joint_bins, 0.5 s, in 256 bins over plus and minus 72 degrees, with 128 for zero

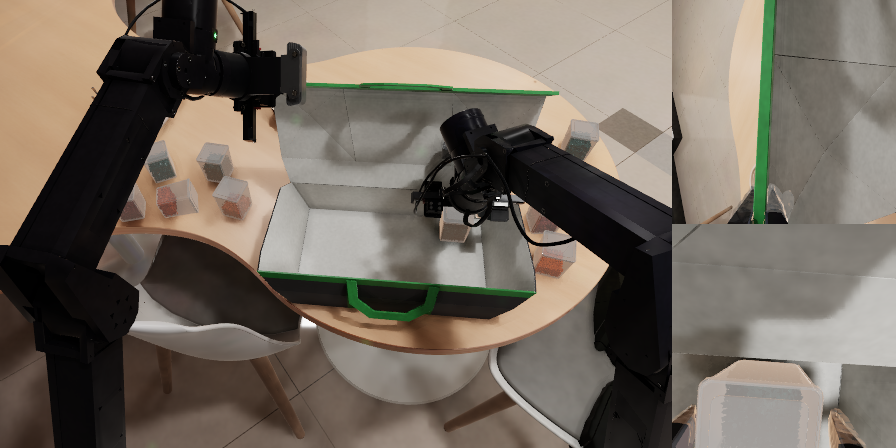R joints 18 117 97 -48 8 20, 465 -180 71, 35 -4 -94, -8 -100 1, 62. L joints -15 126 138 -49 25 84, 564 103 269, 58 -56 -59, -68 6 -73, 5. Camera 0 -1 704, 57 4 -82, 2 -100 -4

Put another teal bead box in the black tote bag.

117 115 132 114 124 118 220 128 128 128 128 128 128 0
